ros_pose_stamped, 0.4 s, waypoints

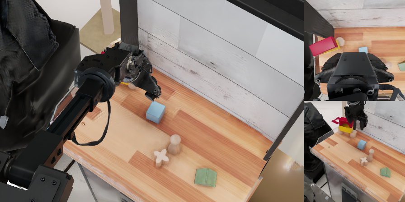R 325 59 120, 30 -1 -96, -5 -100 -1, 55. Camera 13 -169 869, 36 23 -90, 54 -84 0
pose: {position: {x: 0.3255, y: 0.0589, z: 0.1201}, orientation: {x: -0.988, y: 0.024, z: -0.150, w: 0.001}}
gripper: {position: 0.0546}

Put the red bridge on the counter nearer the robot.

pose: {position: {x: 0.3351, y: 0.1254, z: 0.1440}, orientation: {x: -0.934, y: 0.319, z: -0.156, w: -0.053}}
gripper: {position: 0.0560}
